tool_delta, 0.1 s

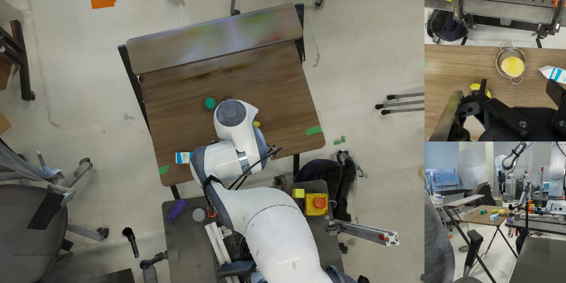R 62 1148 184, 7 99 -8, -96 4 -28, 88. Camera 1367, -1 98 18, 100 1 0

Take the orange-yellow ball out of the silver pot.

R490509547497495503500
